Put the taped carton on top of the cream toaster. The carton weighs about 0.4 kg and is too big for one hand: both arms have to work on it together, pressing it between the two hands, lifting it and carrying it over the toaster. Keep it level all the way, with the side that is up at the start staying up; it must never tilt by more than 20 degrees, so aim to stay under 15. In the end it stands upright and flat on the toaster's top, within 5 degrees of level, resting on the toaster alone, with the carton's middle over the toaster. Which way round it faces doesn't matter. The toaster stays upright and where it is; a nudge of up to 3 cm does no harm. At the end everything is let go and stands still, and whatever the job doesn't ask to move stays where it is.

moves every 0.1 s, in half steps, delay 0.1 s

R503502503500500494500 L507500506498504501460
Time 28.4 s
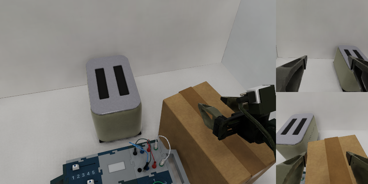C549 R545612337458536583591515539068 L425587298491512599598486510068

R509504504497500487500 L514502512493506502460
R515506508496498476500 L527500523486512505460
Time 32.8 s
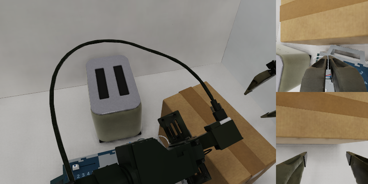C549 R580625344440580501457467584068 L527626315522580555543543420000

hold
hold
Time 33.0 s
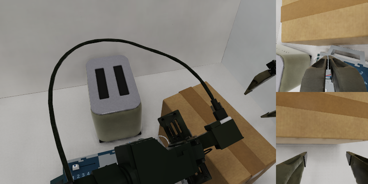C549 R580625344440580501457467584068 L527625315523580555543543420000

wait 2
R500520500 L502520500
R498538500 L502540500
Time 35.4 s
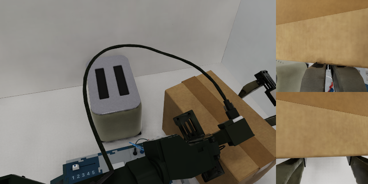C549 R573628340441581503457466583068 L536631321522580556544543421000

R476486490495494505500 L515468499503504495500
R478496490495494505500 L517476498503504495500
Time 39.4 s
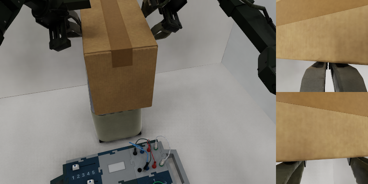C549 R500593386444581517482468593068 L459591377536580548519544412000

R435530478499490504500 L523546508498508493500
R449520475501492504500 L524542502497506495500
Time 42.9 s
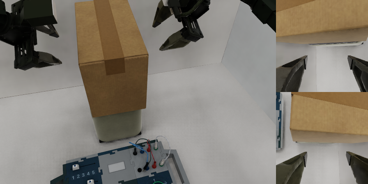C549 R512586369442580517480466592068 L448588357536581547519542412067

R510506494 L503498486
R505512503 L505500497
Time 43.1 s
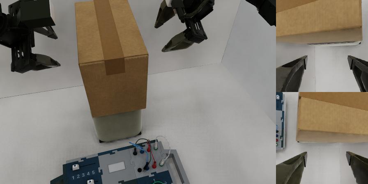C549 R513586368442580517480466592068 L448588355536581547519543412067

R505512505
R505510505 L504500499
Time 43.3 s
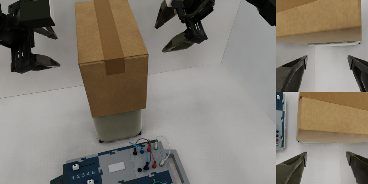C549 R513586368442580517480467592068 L448588355536581547519542411067

R505512505
R505510505 L504502499
R505508505 L504500499
R503508505
R505508505
R503506505
R500504502
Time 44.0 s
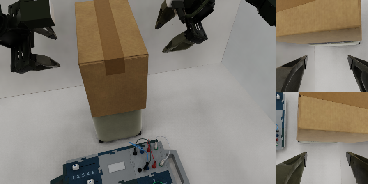C549 R513587368443580516481467592068 L448588355536581547519542411067

hold
hold
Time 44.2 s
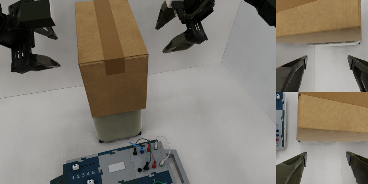C549 R513587368443580516481468593068 L448588355536581546519542411067

hold
hold
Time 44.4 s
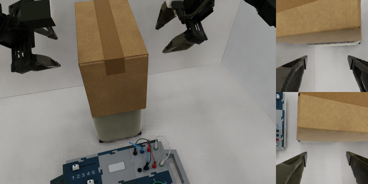C549 R513587368443580516481468593068 L448588355536581546519542411067

hold
hold
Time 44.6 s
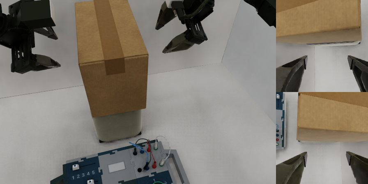C549 R513587368443580516481468593068 L448588355536581546519542411067

hold
hold
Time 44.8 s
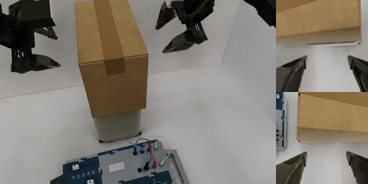C549 R513587368443580516481468593068 L448588355536581546519542411067

hold
hold
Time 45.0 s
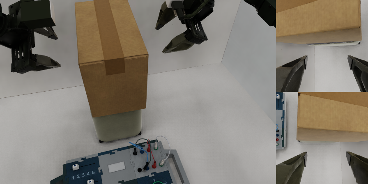C549 R513587368443580516481468593068 L448588355536581546519542411067

hold
hold
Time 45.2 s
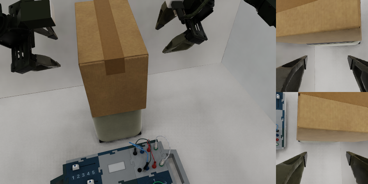C549 R513587368443580516481468593068 L448588355536581546519542411067

hold
hold
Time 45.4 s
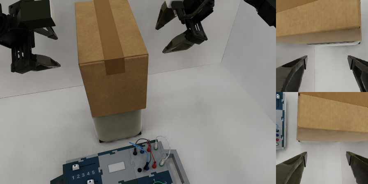C549 R513587368443580516481468593068 L448588355536581546519542411067

done
